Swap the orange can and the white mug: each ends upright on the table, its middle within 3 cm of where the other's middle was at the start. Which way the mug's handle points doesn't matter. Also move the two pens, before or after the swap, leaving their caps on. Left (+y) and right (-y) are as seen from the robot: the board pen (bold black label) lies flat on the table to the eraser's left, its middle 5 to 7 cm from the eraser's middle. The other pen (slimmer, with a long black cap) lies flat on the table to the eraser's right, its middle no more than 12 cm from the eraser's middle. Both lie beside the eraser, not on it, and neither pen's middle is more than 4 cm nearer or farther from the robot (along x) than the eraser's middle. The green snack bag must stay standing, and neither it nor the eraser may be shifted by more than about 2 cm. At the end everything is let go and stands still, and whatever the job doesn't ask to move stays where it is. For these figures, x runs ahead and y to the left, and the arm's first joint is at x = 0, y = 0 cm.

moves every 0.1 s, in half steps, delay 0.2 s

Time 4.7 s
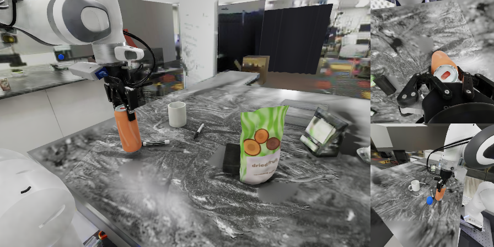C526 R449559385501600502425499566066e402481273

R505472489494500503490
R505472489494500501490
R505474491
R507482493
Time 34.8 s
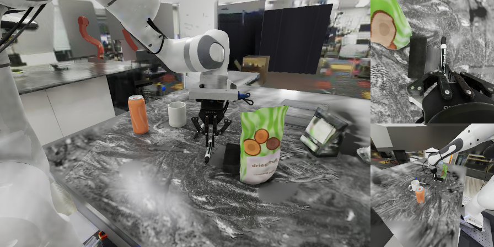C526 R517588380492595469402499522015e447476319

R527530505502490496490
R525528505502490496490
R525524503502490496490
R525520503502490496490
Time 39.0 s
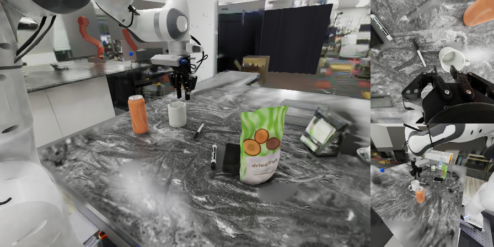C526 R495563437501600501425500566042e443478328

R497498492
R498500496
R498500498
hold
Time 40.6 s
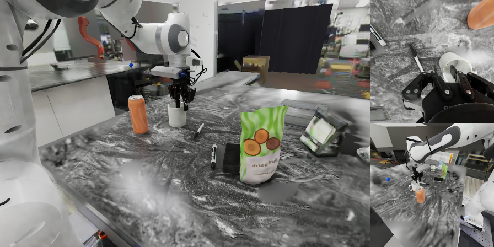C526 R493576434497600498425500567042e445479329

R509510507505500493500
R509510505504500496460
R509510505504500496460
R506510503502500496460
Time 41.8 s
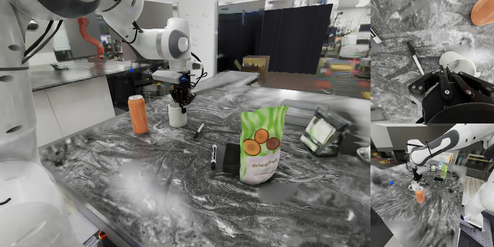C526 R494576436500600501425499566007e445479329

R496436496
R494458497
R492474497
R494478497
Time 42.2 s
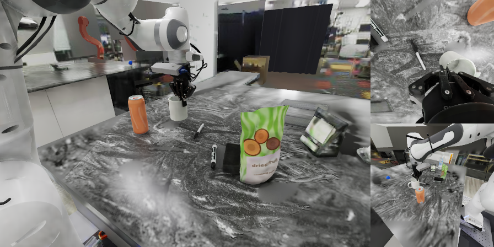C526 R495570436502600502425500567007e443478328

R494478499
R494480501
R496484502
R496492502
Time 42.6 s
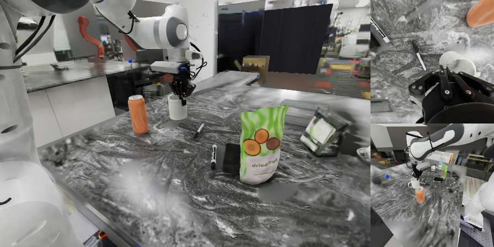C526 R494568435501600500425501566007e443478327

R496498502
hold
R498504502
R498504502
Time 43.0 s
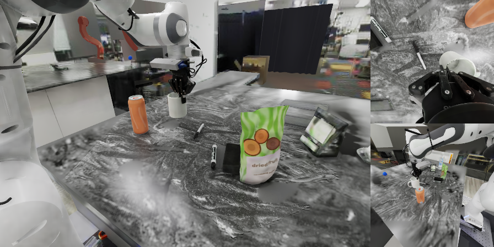C526 R494567435501600500425501566007e443478327

hold
hold
hold
R499504476
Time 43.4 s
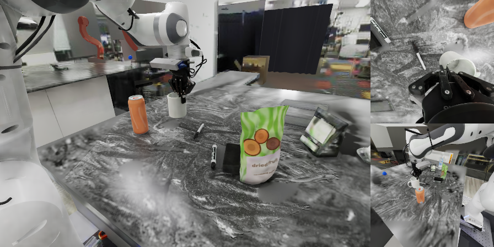C526 R494567435500600500426500567007e443478327

R499504450
R493504398
R488500350
R472496314
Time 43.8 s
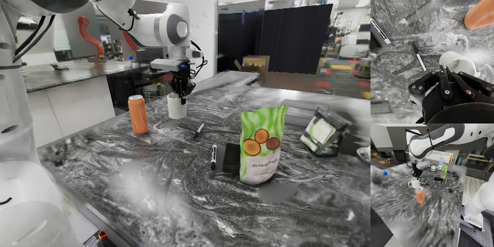C526 R494568432498600499425499566007e441477324

R460494295503500494493
R434496296505500491493
R414502302507500491493
R387508325507500489493
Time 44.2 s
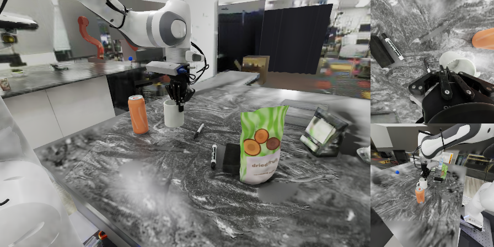C526 R490567408495600497425499566007e429473311

R366512343507500489493
R368518375507500489493
R378524394505500489493
R411534419505504491493
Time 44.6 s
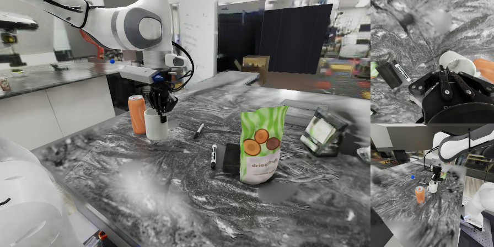C526 R472568387496600498424498565007e411474291

R437544436503506492493
R467548457501508492493
R487550473501508492493
R501544488501508492493
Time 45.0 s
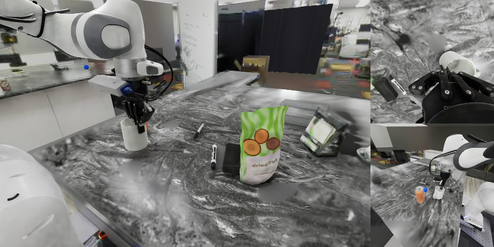C526 R458572377496600499423498564007e401479277

R508538497503508492493
R510532499503508492493
R510526501503508492493
R508522503501506492493
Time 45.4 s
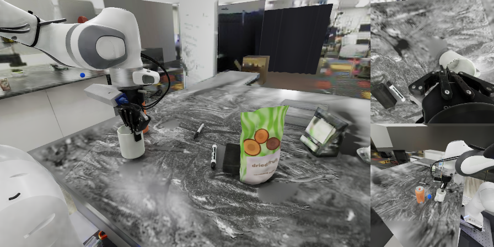C526 R458576376496600499423498564007e399480276

R508518503501506492493
R508514503501506492493
R510514503501506492493
R510514503501506492493
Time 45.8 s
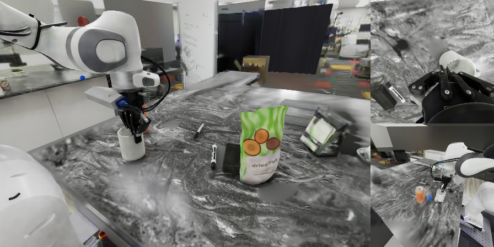C526 R458577376497600499423498564007e399480276

R510514503501506492493
R508512501501506494493
R508508499500504496493
R508504497
R508502497
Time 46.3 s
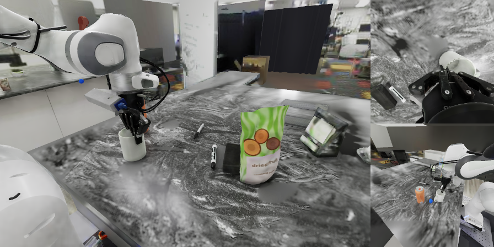C526 R458578377499600500425499566007e399480276

R508502497
R506502495
R506502495
R504502498
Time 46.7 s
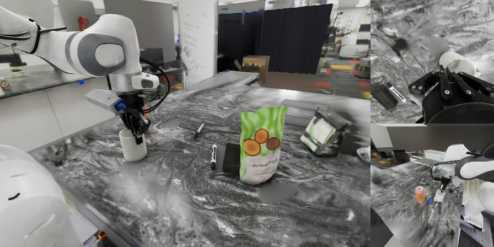C526 R458578377499600500425499566007e399480276

R504500498
hold
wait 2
R502498498500500498527
R502496498500500498527
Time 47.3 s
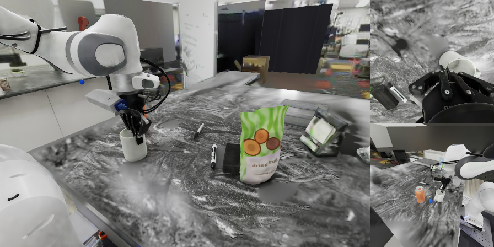C526 R459579377499600500425499567007e399481276

R500470498500500500526
R498444500500500500518
R490400523500500502509
R480366542
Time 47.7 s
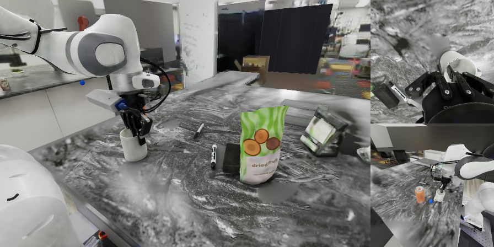C526 R460577377501600500425501566033e398481276

R469362588
R461374623
R454406656494502505540
R451434676491502509540
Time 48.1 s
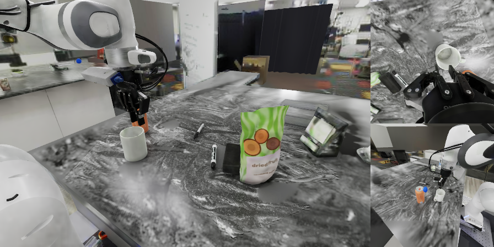C526 R458558386503600504425500566034e400479279

R451456684489502511540
R458468686489502511540
R466488654489502511534
R475506623491502511526
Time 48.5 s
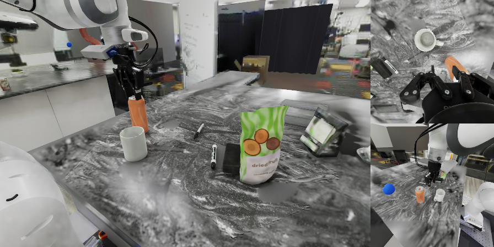C526 R451549411505600504425501566061e409474293

R484508572491502509517
R490502537493502507509
R491494513494502505500
R490488501494502503500
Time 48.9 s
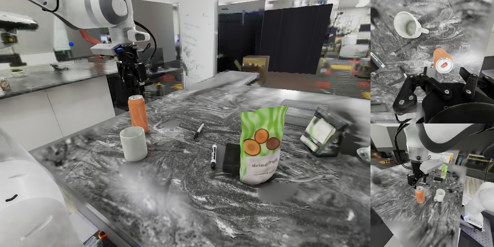C526 R449551427501600502425500566087e419472307

R489488495
R491490495
R494496497
hold
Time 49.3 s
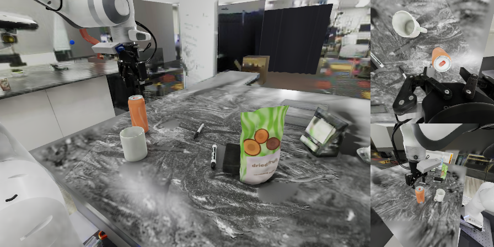C526 R448550427501600501425500566087e420472309

R500504500
R500504502
hold
hold
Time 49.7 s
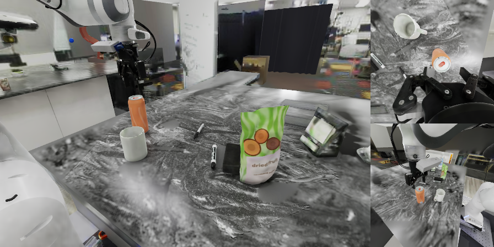C526 R448550427500600499425501566087e421472309

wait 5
R498522496
R498542496
R498574496
R500598500
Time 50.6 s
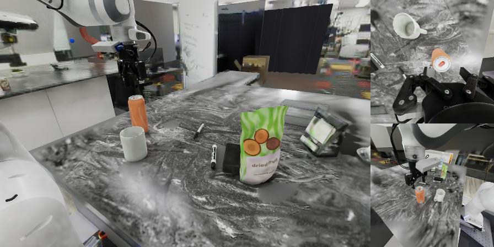C526 R448551427500600499425501566087e421472310

R500594504
R500580504
R503550506506500499500
R503528506508500499500
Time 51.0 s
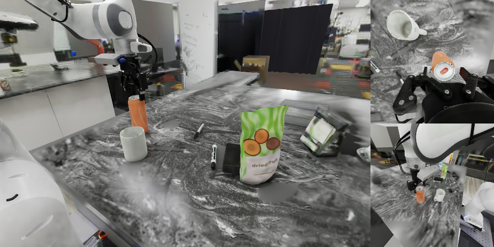C526 R447563426499600497425502566087e422472311

R503514506508500497500
R503508506508500497500
R502508504506500497460
R502508504506500497460
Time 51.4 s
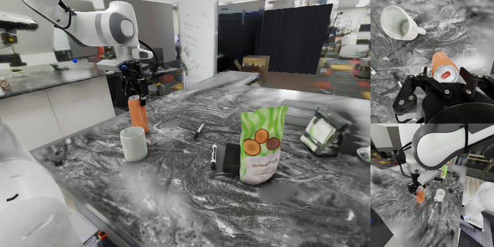C526 R447565426499600497425501566086e423472312

R502508500506500497460
R502504498504500500460
R500500496502500500460
R500500496502500500460
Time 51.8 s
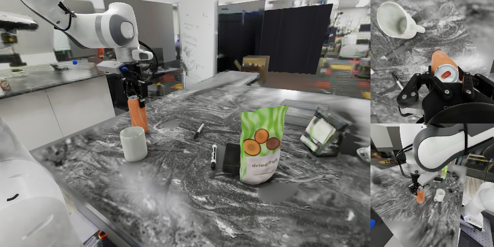C526 R448566427500600499425500566067e423472312

R500480496500500500460
R500460496
R500436498
R500414498
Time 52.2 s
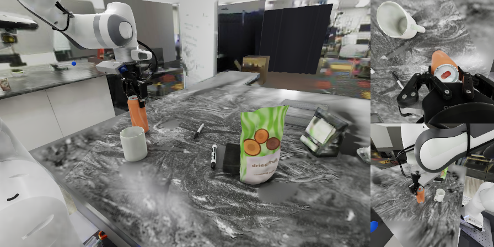C526 R448566427501600500425500566067e421472311

R500422498
R498440498
R496462498496500504490
R496476498497500506490
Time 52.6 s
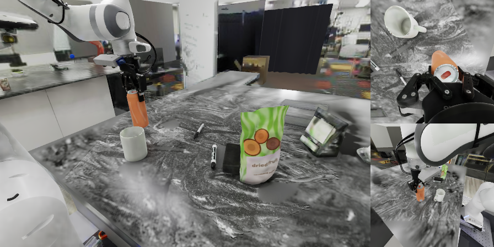C526 R448558427503600502425501567067e420472309

R496482500495500507490
R496482500495500507490
R494482503497500506490
R495488507
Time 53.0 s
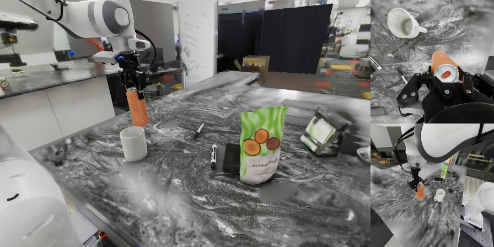C526 R448556426502600501426501567067e420472308

R497496506
R498502504
R498504502
R500504502
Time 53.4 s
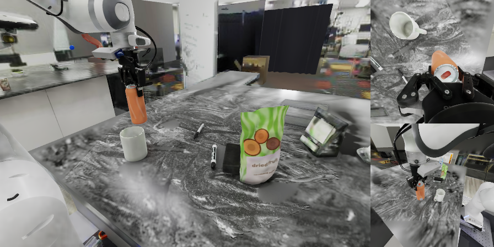C526 R448554426500600500426500567067e420472309

hold
hold
hold
hold
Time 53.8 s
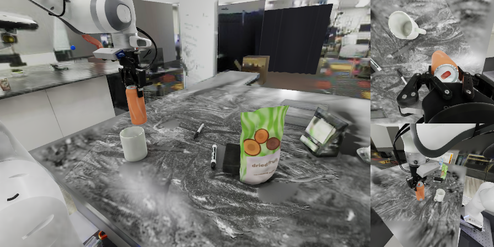C526 R448555427499600500426500567067e421472310

R521500508
R544500517
R586504537
R625508555
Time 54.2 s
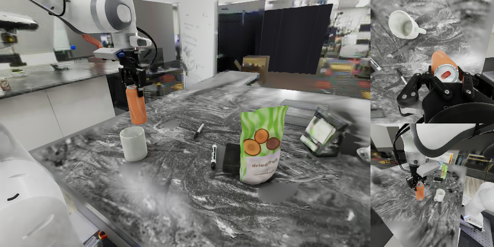C526 R449555427499600500425499567067e423472311

R652514570
R663520579
R645528575
R622532567
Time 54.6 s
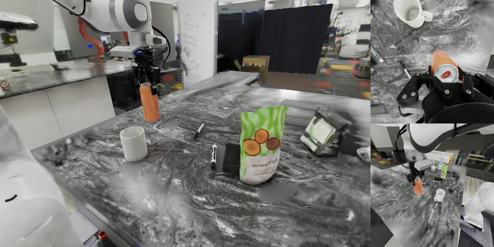C526 R467555434499600501426499567067e430474318

R588534551
R561534540
R537530526
R522526516
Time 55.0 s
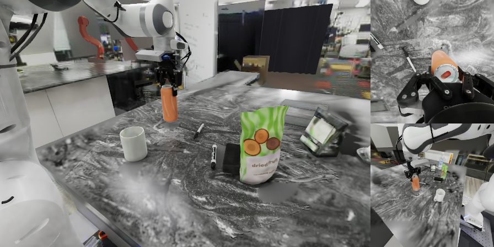C526 R482561441498600500426498567067e441477328

R515522510501498494490
R513518509503498494490
R513514511503498494490
R513514509503498494490
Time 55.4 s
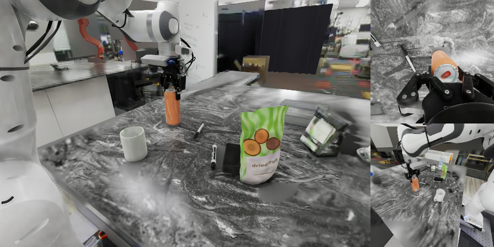C526 R483565442497600498426499567067e444479331

R513510509503498492490
R511508509505498491490
R511508509505498491490
R511508507503498494490
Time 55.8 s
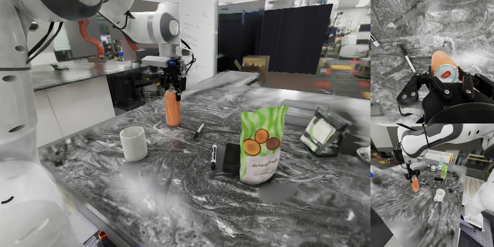C526 R483566442497600498426499567067e444479331

R509508507503498494490
R509508505503498494490
R507508505503498494490
R502506502
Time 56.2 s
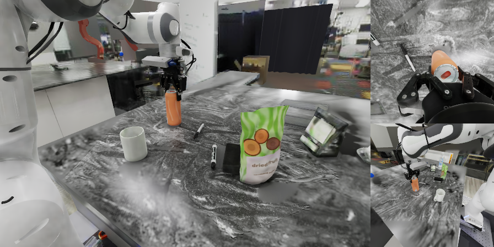C526 R484566443498600499425499567067e444479331

R500506500
R500506498
R500506496
R500506496
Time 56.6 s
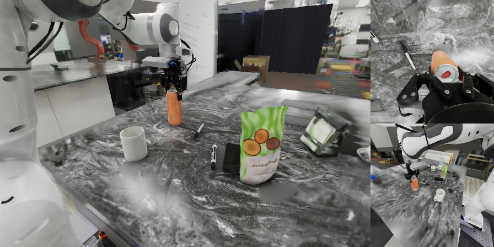C526 R485566444500600500425500566067e444479331

R499506494
R499506494
R502506496
R502506496
